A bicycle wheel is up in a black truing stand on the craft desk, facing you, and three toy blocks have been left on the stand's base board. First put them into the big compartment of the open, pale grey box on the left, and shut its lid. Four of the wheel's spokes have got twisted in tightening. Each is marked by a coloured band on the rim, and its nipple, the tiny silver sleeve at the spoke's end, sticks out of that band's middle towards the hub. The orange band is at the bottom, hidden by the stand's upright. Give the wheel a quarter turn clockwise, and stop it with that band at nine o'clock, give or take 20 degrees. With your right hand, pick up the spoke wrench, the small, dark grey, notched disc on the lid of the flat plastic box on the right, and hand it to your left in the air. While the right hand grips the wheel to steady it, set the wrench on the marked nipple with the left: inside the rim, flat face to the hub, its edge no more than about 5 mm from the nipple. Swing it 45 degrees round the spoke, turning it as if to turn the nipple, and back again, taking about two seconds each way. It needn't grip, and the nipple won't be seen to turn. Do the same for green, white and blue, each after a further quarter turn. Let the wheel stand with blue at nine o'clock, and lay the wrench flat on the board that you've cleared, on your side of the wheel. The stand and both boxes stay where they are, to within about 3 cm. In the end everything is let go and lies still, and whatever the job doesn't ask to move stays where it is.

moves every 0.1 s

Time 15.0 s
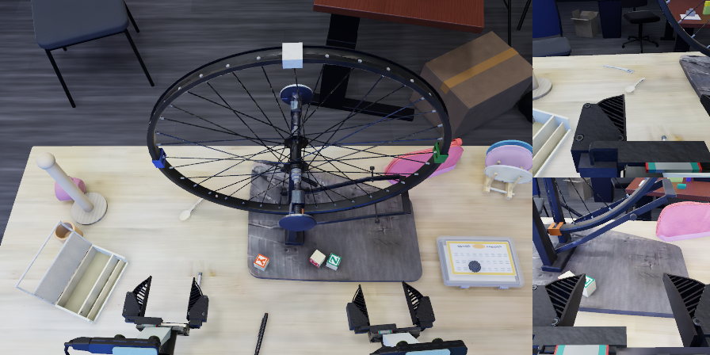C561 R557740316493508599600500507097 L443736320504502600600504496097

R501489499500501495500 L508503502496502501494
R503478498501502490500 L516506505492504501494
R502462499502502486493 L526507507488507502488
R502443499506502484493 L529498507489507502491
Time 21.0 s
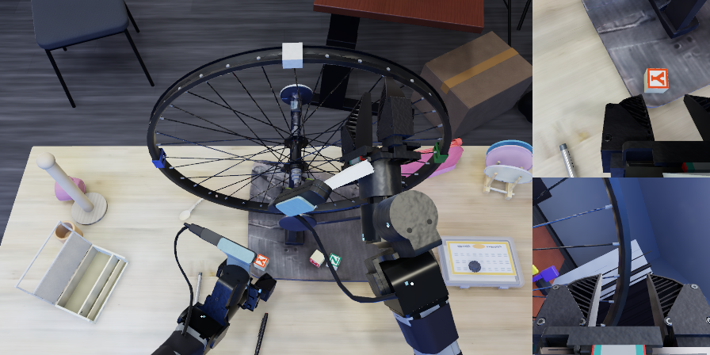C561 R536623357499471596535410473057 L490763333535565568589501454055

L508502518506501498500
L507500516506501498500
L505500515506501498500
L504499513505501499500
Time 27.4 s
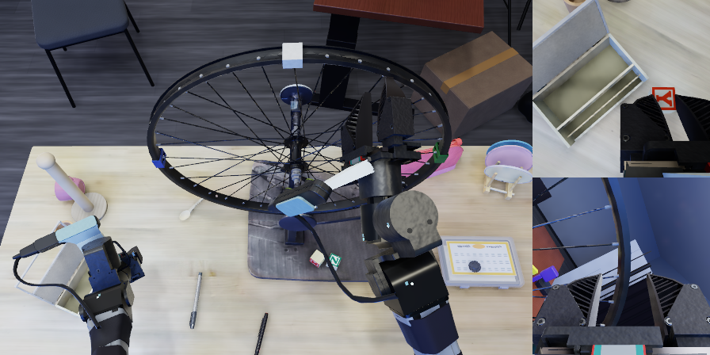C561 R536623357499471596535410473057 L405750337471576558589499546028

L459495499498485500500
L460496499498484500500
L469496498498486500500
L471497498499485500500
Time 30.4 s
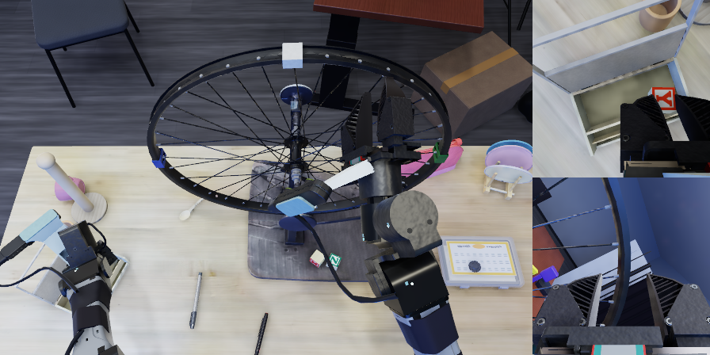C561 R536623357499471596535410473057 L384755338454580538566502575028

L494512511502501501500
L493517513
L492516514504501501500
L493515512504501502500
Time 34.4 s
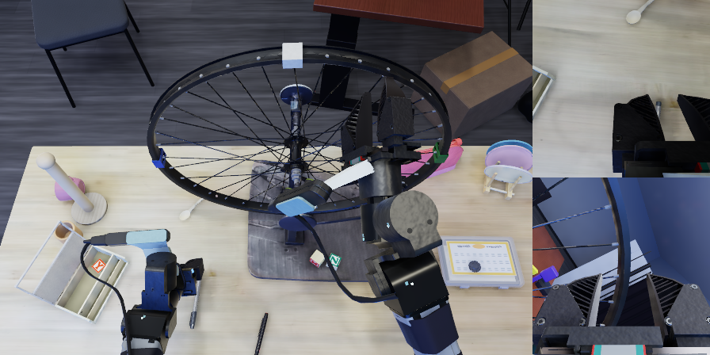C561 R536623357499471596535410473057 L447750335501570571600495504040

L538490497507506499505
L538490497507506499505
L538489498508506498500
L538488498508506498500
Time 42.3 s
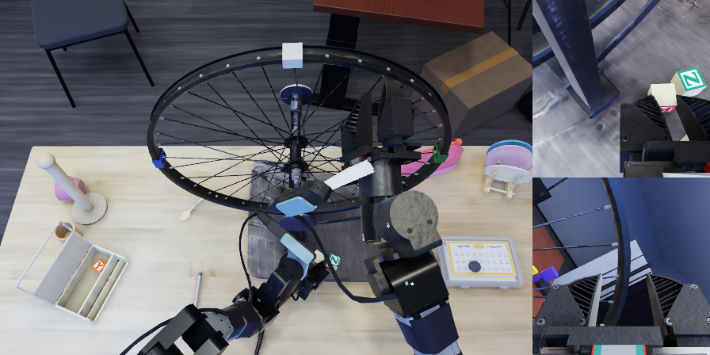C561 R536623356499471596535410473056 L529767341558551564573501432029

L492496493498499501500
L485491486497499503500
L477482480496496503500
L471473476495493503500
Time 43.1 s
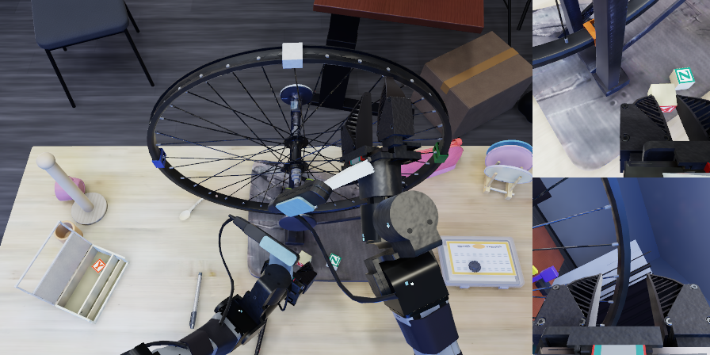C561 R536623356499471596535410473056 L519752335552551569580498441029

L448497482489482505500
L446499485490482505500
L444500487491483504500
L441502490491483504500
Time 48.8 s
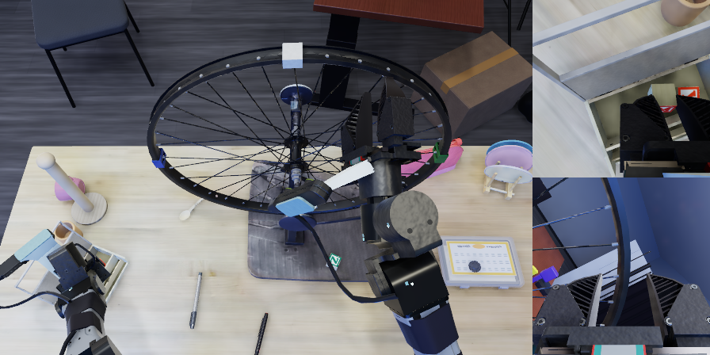C561 R536623356499471596535410473056 L378766333455580541568501573029

L501503494
L502503495
L502503495
L502503496
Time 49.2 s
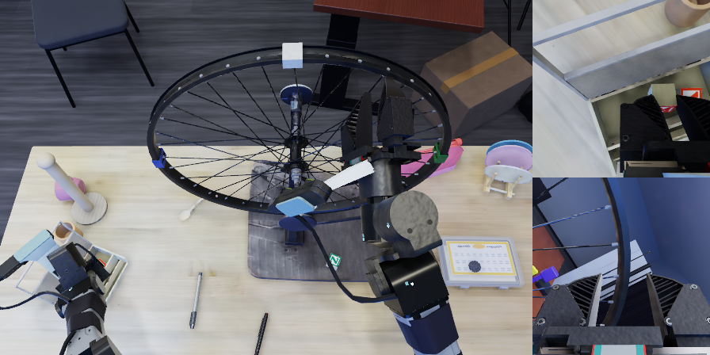C561 R536623356499471596535410473056 L377766332454579540567501574029

L503503496
L503503496
L503503497
L502502498
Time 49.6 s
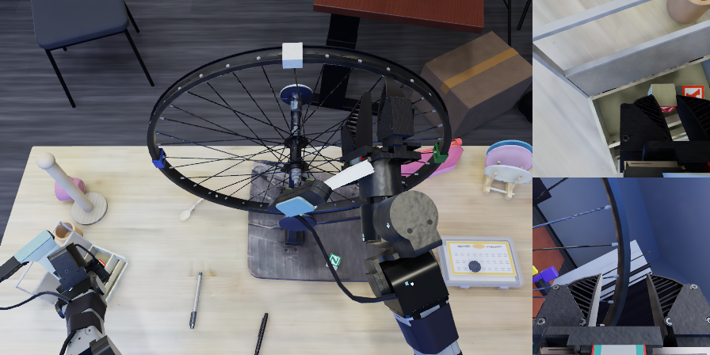C561 R536623356499471596535410473056 L377767331455580539567502574029

hold
hold
hold
hold
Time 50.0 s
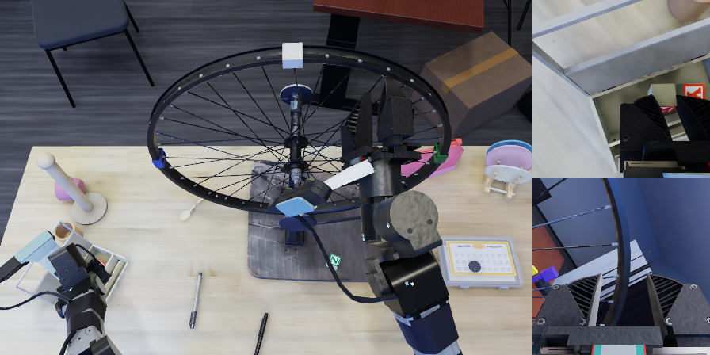C561 R536623356499471596535410473056 L378767331455581538567502574029

L500499501500501500514
L500499501500501500508
hold
hold
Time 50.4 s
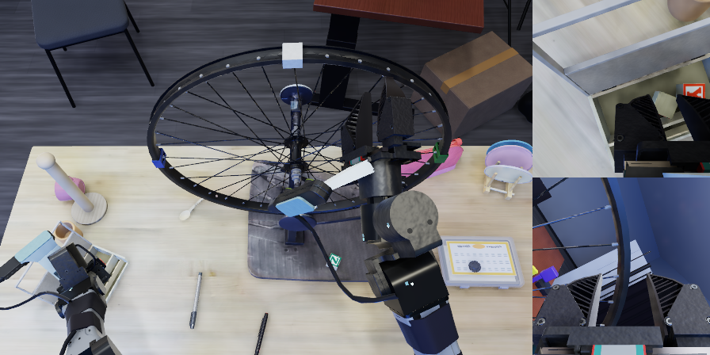C561 R536623356499471596535410473056 L378767331455581538567502574037

hold
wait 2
L504491496499500499500
L508483490497500498500
L509470492498502499500
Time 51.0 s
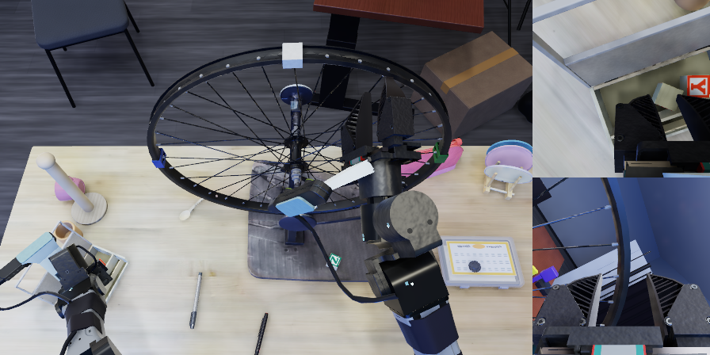C561 R536623356499471596535410473056 L379769329457583535567503574037

L507455498502504501500
L509446503506510503500
L516447503506515504500
L528458502506517503500
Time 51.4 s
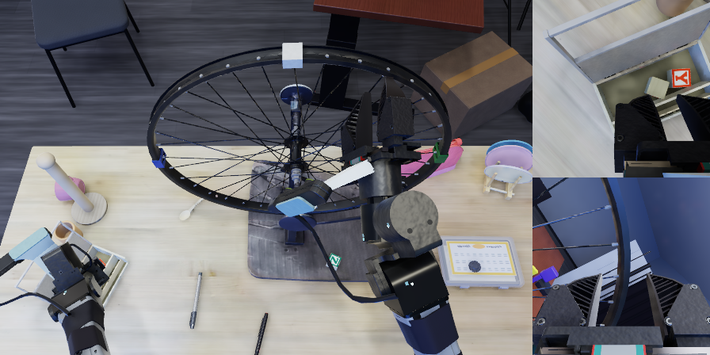C561 R536623356499471596535410473056 L383755327458581541572502570037

L536466503505518502500
L542475504505517502505
L547484504504516501505
L549492502502514500500
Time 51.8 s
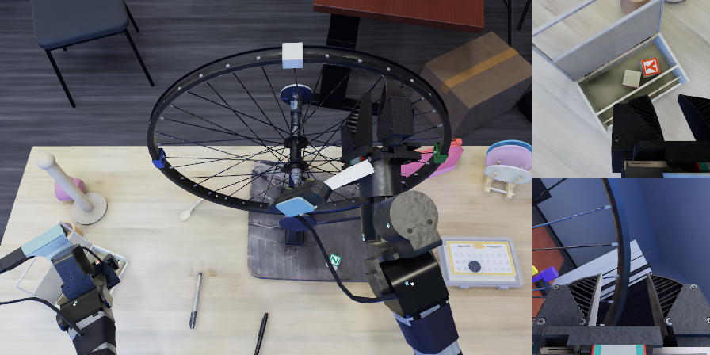C561 R536623356499471596535410473056 L395747328463578551582501558041

L548496500501513499500
L546497500502511499500
L545497499503509500500
L544497499503507500500
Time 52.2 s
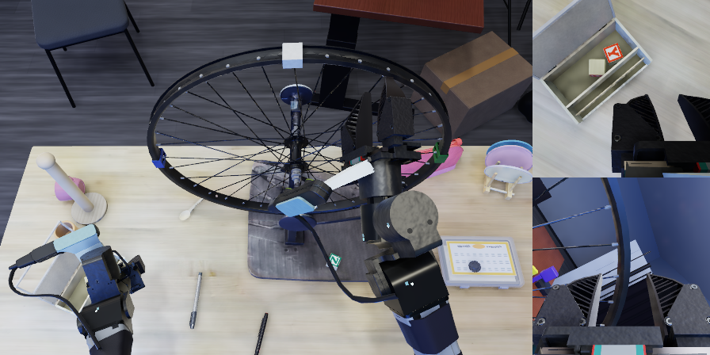C561 R536623356499471596535410473056 L411746329472577557590500544041

L541497498503505500500
L538497498504504500505
L537498497504503500505
L537498497504503500500
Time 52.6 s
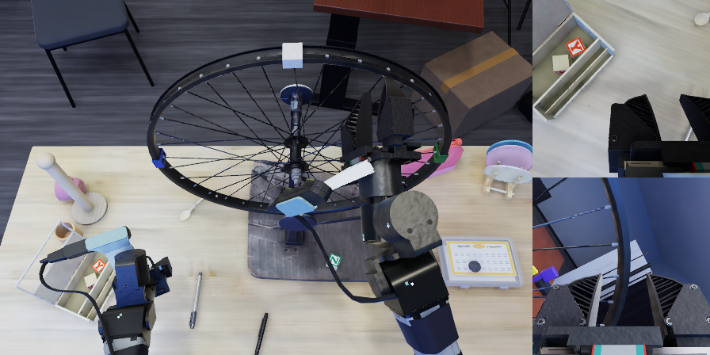C561 R536623356499471596535410473056 L425746329478576561594500535045

L537497498504503500500
L536497498504502500500
L536498498504502500500
L535498498505501500500
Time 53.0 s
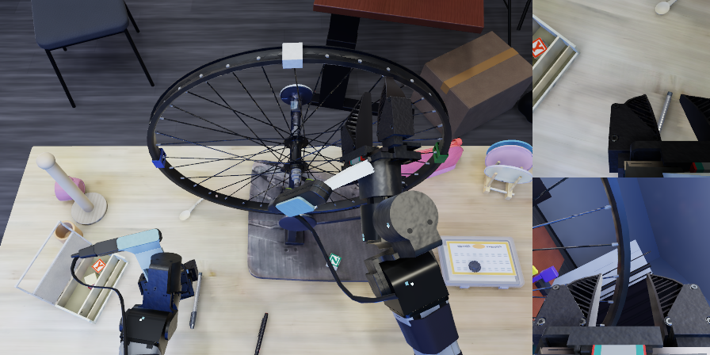C561 R536623356499471596535410473056 L442746329485575565597499523045

L535498498505501500500
L535497499505501500500
L535497500505502499500
L520498501504499500500
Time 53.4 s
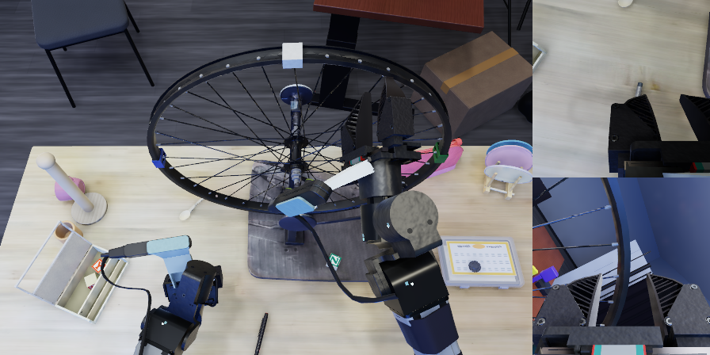C561 R536623356499471596535410473056 L456746327492573567599498514045

L521496503505499499505
L526494504506500499505
L522494505505500499500
L527492506506501499500
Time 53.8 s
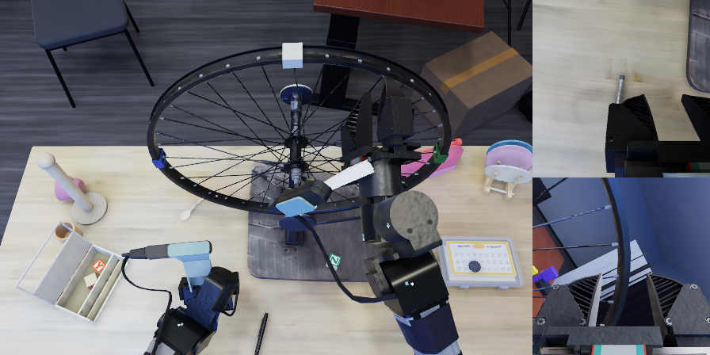C561 R536623356499471596535410473056 L464748325495574567600500508050

L531488508508501498500
L526485509509500497500
L532482511510501496500
L535480512511501495500
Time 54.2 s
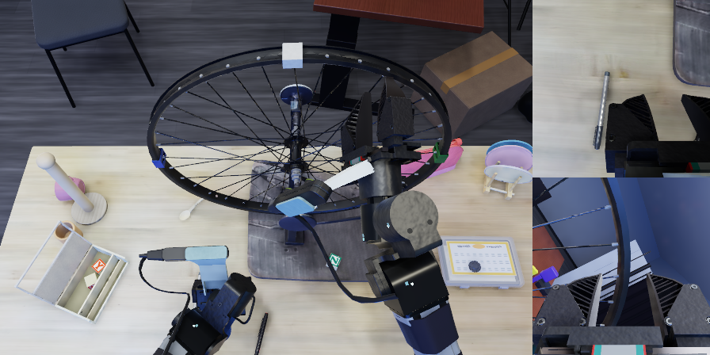C561 R536623356499471596535410473056 L473750324497574568600501503050

L530480513510501495500
L534481511510502495500
L537480511510502495500
L532481511509501495500
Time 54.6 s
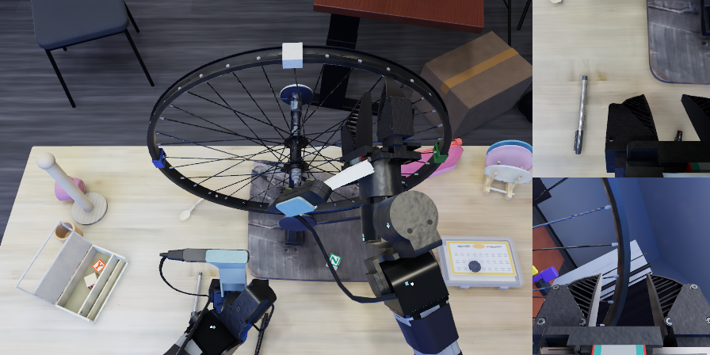C561 R536623356499471596535410473056 L483750323502572569600502495050

L536482511509502494500
L538482511509502494500
L532482511509501495500
L538482510509503494505
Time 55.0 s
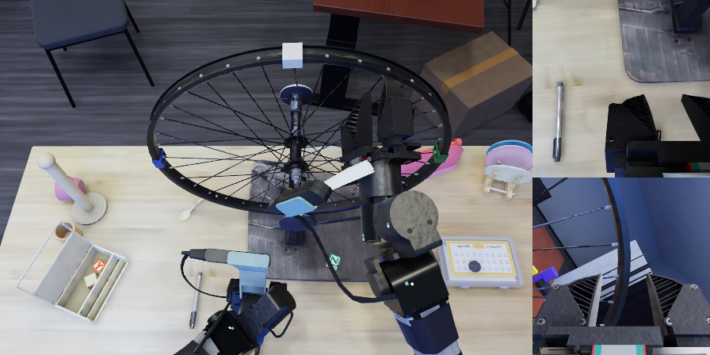C561 R536623356499471596535410473056 L493750322507571570599501489051

L540482510510503494505
L534482510509502494500
L539483510509504494500
L541483511509504494500
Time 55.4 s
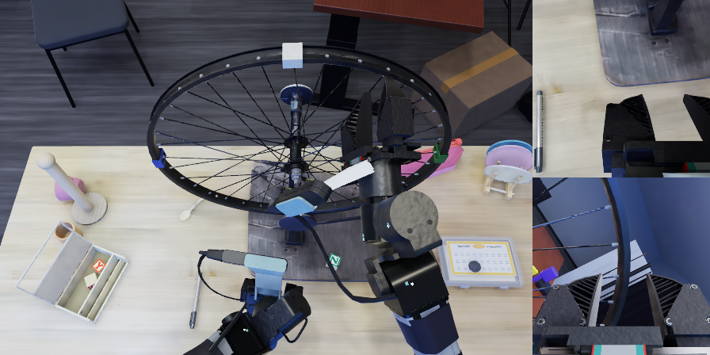C561 R536623356499471596535410473056 L502750322512569572599501483054

L536483511509503494500
L541484510509505494500
L543484511510507495500
L537484511510506495500
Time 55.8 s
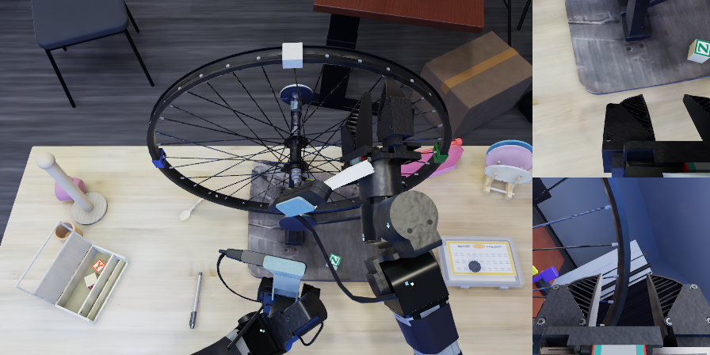C561 R536623356499471596535410473056 L511750322517567572597500477054

L542485512510508495500
L544485513510509495500
L541485513510508495500
L540487513510509495500
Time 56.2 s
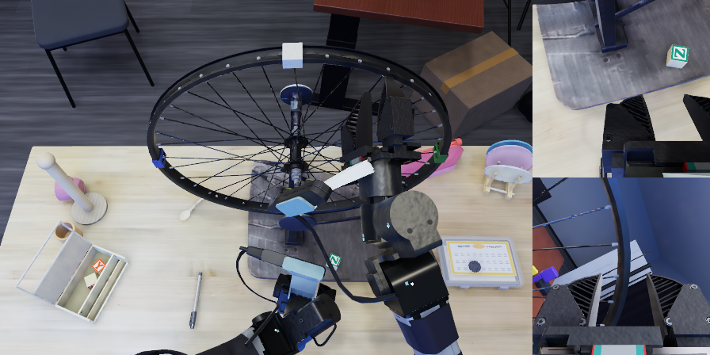C561 R536623356499471596535410473056 L521752323524563574595501468054

L537488514509509495500
L537489514509510495500
L534489512507509494500
L528490512506507494500
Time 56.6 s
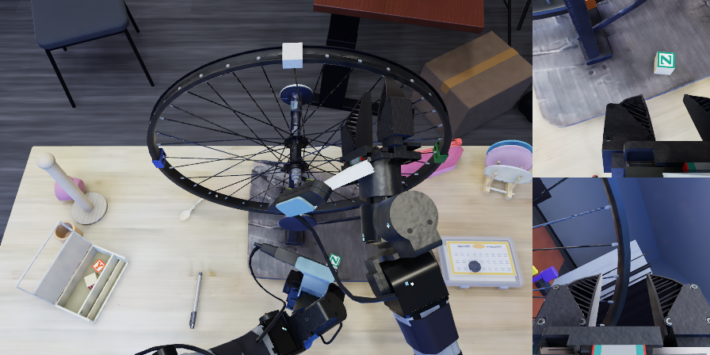C561 R536623356499471596535410473056 L528754324529561574592503461054

L522491513506505495500
L519492513505504495500
L517493512504504496500
L514493513504503496500
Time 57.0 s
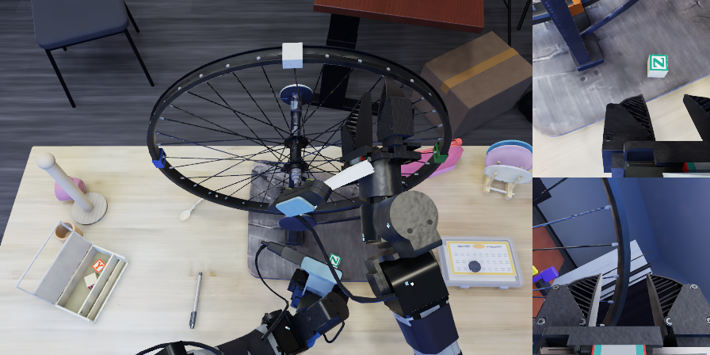C561 R536623356499471596535410473056 L530756325532560573590504458054

L512494514504502496500
L512495515504502496500
L511493513504502495500
L511491511503501495500
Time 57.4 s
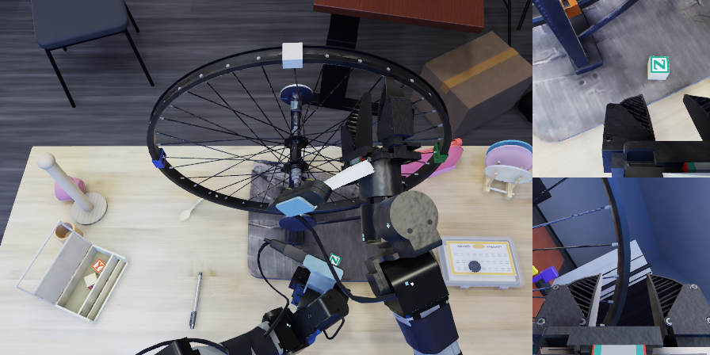C561 R536623356499471596535410473056 L531757327532560573590505456054

L510490509503501495500
L509490508503501496500
L509490508503501496500
L509490509503501496500
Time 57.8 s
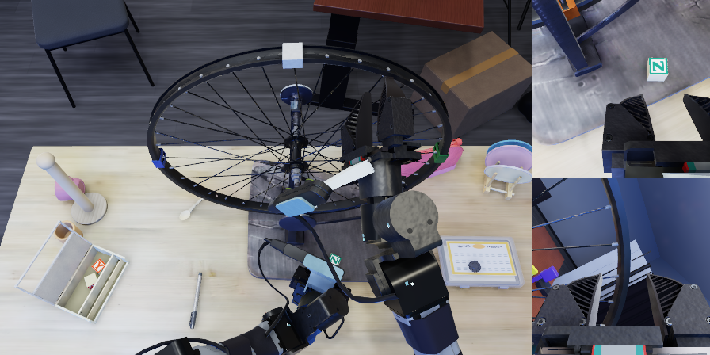C561 R536623356499471596535410473056 L532757327533560573590504456054

L508491508503500496500
L507492506502500496500
L505493503502500497500
L502496502
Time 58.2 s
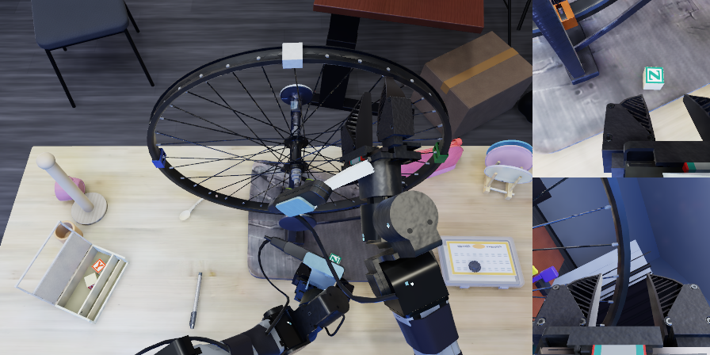C561 R536623356499471596535410473056 L534755328535557574590502456054

hold
hold
hold
hold
L504507507500502500500
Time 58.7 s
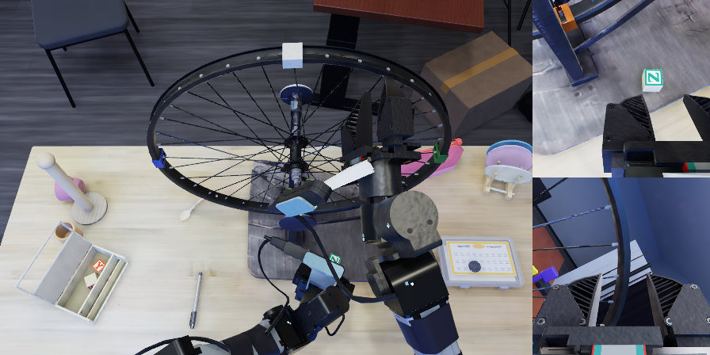C561 R536623356499471596535410473056 L534755329536556575590502456054

L510512513501503499500
L511520517501504499500
L511520516500504499500
L510515513500503499500
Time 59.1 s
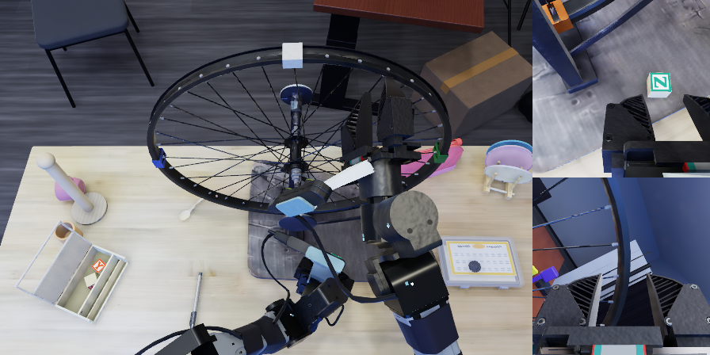C561 R536623356499471596535410473056 L535761333536557574589503454054

L510509511501502498500
L510506508
L508505507
L505504505
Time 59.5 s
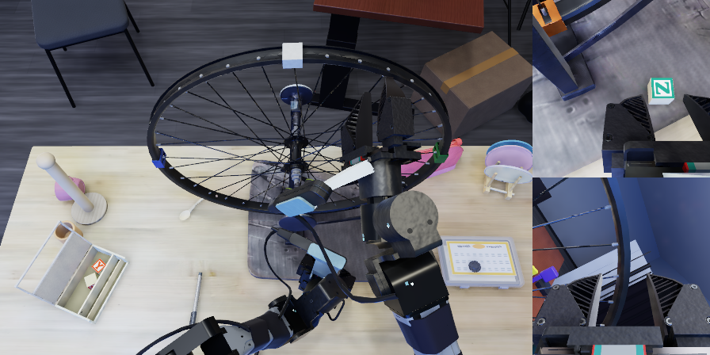C561 R536623356499471596535410473056 L537765336537557574588502453054

L504503505
L504504504500501500500
L505506505
L504508505
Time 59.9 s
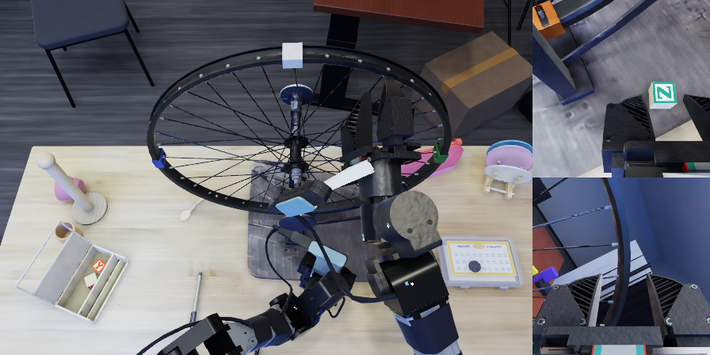C561 R536623356499471596535410473056 L538766338537556574588502453054

L503507503
L502504501
L502502500
L503500500
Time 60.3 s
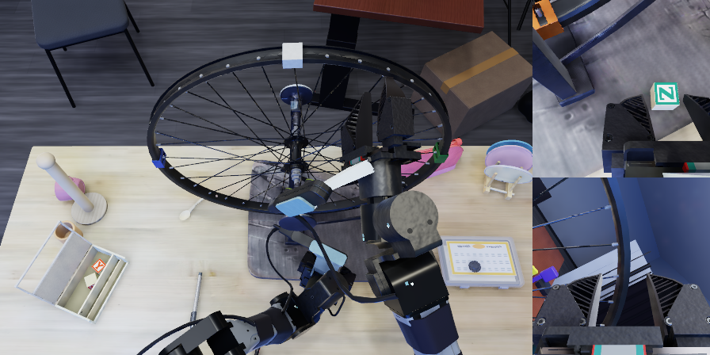C561 R536623356499471596535410473056 L538768339537557574588503453054

L502501500
L502501500
L502501500
hold
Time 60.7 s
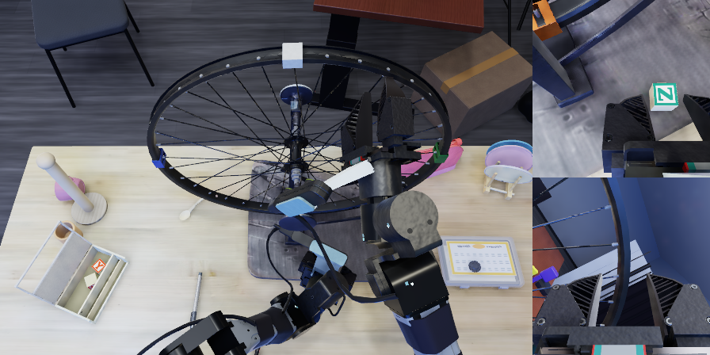C561 R536623356499471596535410473056 L538768339538556573588502453054

hold
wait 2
L500500500500499500495
L500500500500499500495
L499501500500499500492
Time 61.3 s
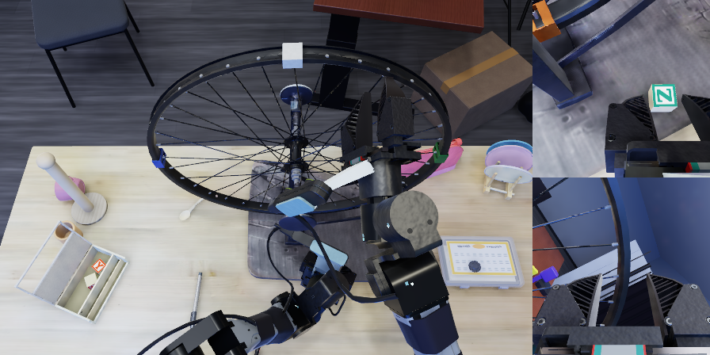C561 R536623356499471596535410473056 L539768339538556573588502453050

L499501499499499500492
L499501499499499500492
L499501499499499500492
L499501499499499500492
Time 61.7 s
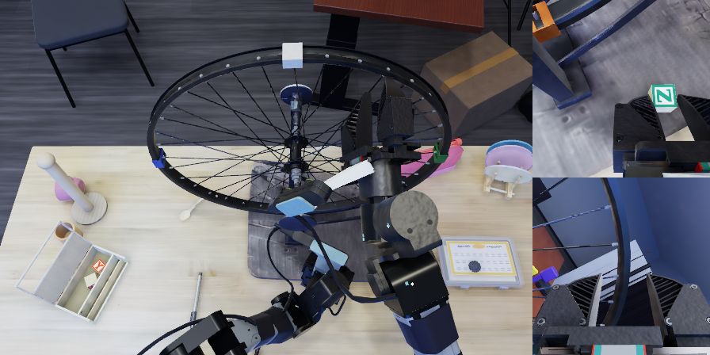C561 R536623356499471596535410473056 L539767339538556573588502453037

L498502499499500501492
L498501499500500501492
L498501499500500501492
L498502499500500501492
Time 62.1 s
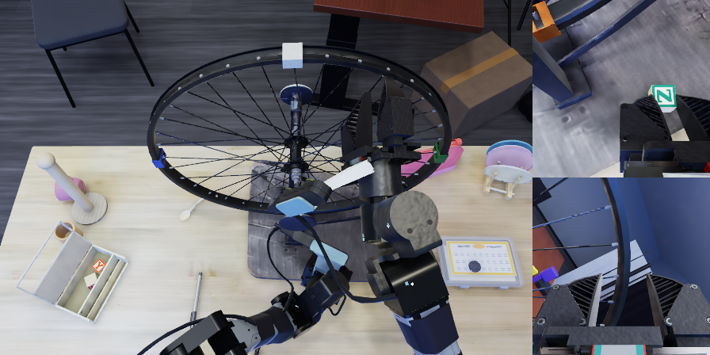C561 R536623356499471596535410473056 L539767339538556573588502453029

L498502499499500501492
L498501499500500501495
L499501499500500501495
L492494493499499502506
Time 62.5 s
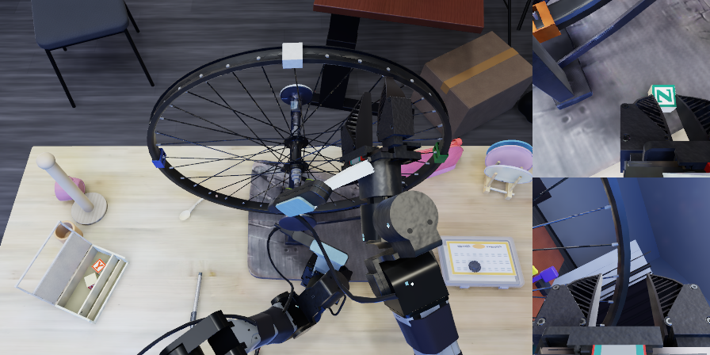C561 R536623356499471596535410473056 L539767339538556573588502453028

L486486486498497503500
L481474480498494502500
L476463477500491500500
L472458476502487497500
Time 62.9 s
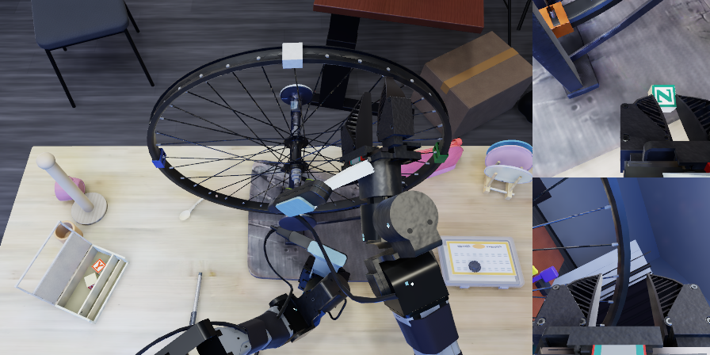C561 R536623356499471596535410473056 L536760335534557575590502457028

L465464476502484496500
L456476481500482498500
L449485484498482499500
L445490488497483500500
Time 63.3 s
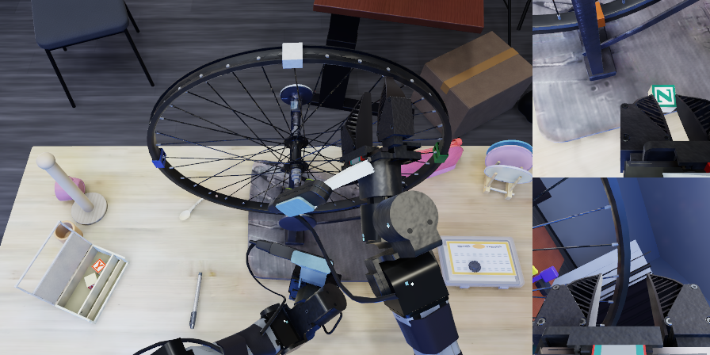C561 R536623356499471596535410473056 L527751331526555579595498470028

L443492489497485500500
L443493491497486500500
L442495494497487501500
L440497496497487501500
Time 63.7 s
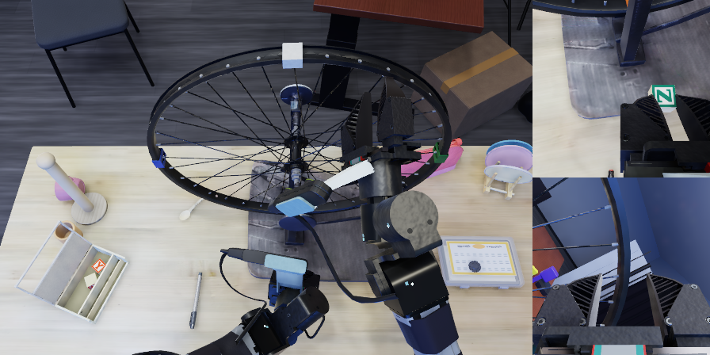C561 R536623356499471596535410473056 L515748329519557580598496479028

L441498495497487502500
L441500494496488502500
L443500494496489502500
L442502494496490502500
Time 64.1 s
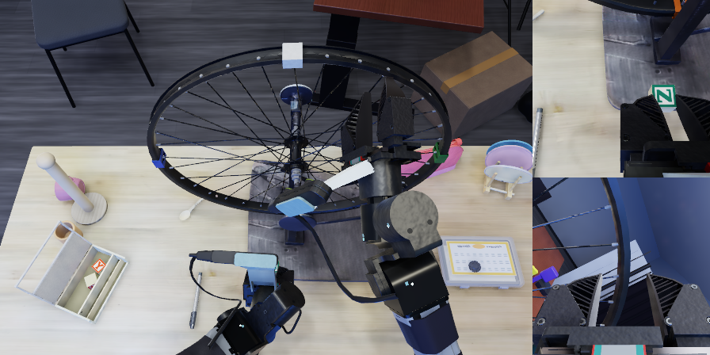C561 R536623356499471596535410473056 L497746330509559580600495492028

L444503492495491502500
L447505491494492502500
L450506490494493502500
L451507489493494501500
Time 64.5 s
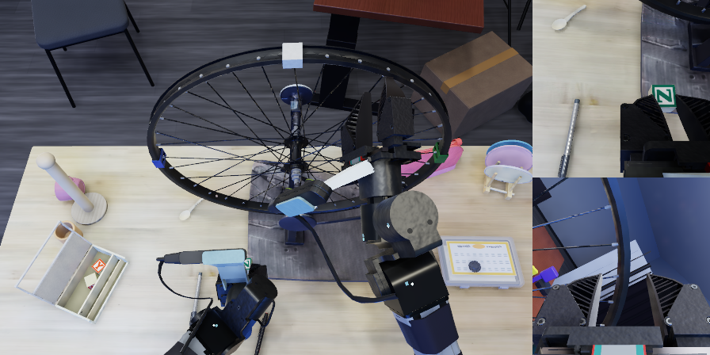C561 R536623356499471596535410473056 L481745331500561579600494504028

L451509488493495502500
L452508487493496502500
L454509487493497503500
L455509486493497503500
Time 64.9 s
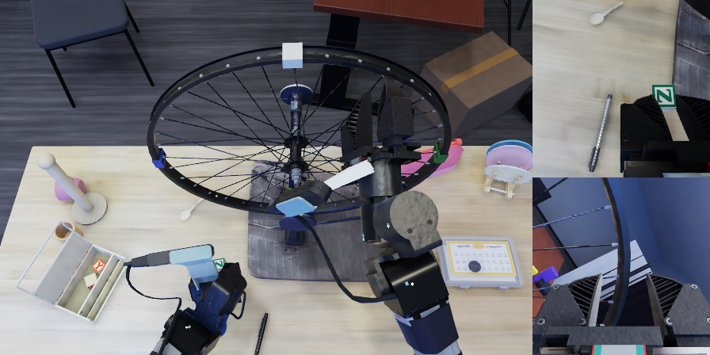C561 R536623356499471596535410473056 L468744331494563577599493513028

L456509486493498503500
L457509486493498502500
L458508486493498502500
L460508486493499502500
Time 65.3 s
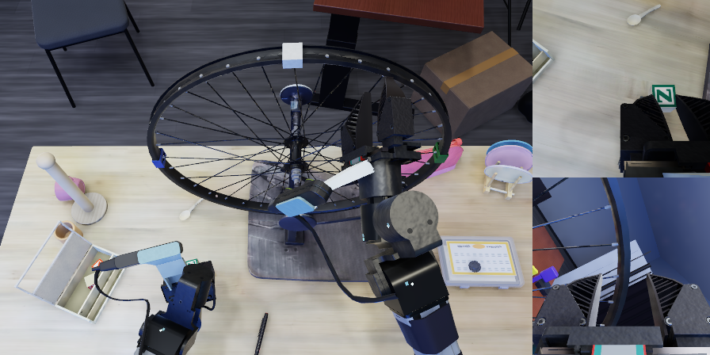C561 R536623356499471596535410473056 L450743330485566574597494524028

L461508485493499501500
L462508485493499501500
L463508486493499501500
L465507487494500501500
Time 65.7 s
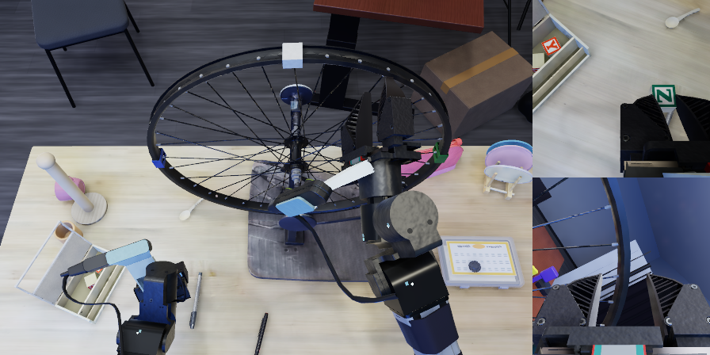C561 R536623356499471596535410473056 L434744328478569569594496534028

L465505488495500500500
L466501489497499500500
L466499490497499500500
L467497492498499500500
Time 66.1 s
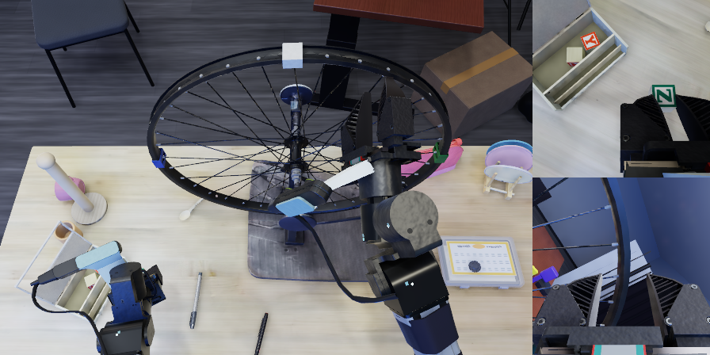C561 R536623356499471596535410473056 L421745325472572564591497542028

L466496494498499500500
L480495498
L480495499500501500500
L476494499500500500500
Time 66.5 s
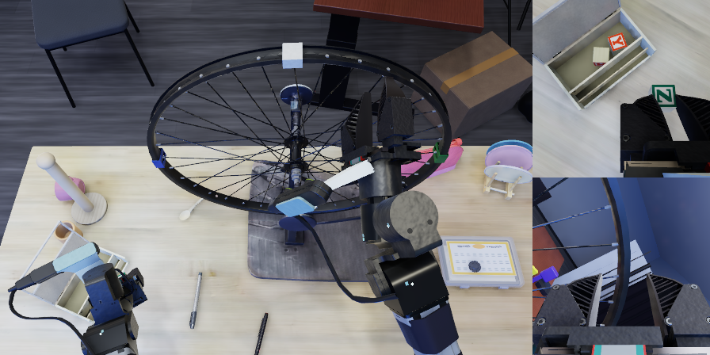C561 R536623356499471596535410473056 L410746323469574559588498548028

L479494499
L475494500501498500500
L472494501501498501500
L476494502
